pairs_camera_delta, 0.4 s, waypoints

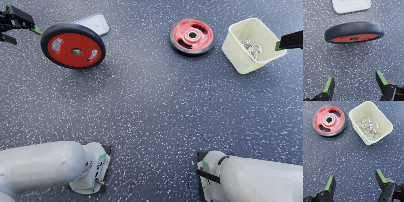R 387 -146 358, 8 -20 98, 100 6 -7, 87. L -424 -219 451, 6 -4 100, 94 -33 -7, 88. Camera 717, -3 -33 -94

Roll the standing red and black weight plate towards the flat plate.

L: position x=-41 y=-22 z=+21 rotation rx=-5.2 ry=+1.3 rz=-12.7
